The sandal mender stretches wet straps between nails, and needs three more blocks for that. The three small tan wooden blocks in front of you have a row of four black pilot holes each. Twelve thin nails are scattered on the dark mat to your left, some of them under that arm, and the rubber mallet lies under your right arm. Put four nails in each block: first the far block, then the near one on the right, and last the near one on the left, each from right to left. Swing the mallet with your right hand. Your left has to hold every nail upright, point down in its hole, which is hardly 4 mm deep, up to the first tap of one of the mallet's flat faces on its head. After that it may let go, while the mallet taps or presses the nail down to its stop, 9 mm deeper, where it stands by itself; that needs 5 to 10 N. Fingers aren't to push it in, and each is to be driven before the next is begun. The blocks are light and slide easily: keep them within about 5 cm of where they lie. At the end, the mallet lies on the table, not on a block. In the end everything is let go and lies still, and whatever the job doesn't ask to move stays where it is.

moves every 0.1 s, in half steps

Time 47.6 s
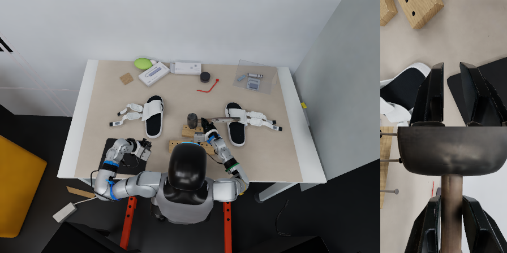C561 R517734393456514589494401513020e558731311 L452740353550582528452553431016e419709297

R498466502523500512490 L403518454525526584500
R498460502525500511490 L418528462515524585500
R496454504525500511490 L426534465509524586500
R496456504521500510490 L443534476504522578500
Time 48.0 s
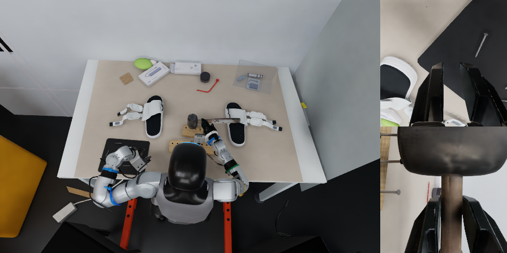C561 R517734392456508589496400507020e558731309 L442744346514594532420530447016e419707291

R494456503517500508490 L456532480499518568500
R492460499513502507490 L471526487495512551500e491472511
R487462493511500505490 L477520490494506539500e489466513
R485464490508500503490 L481514492496500522500
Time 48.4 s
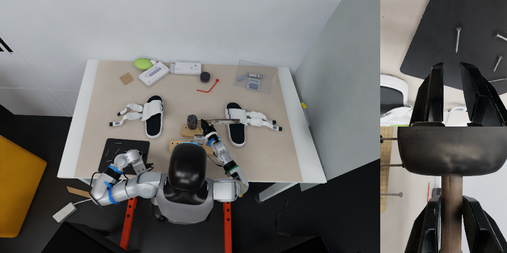C561 R517734391456509589496400508020e558732308 L439748345490594531410505457016e418705292

R483466488508500503490 L485510493497496508500
R485466493509500505490 L485506495496494504500
R488466499511498505490 L485506493496494502500
R490468503511498505490 L485506493496494504500
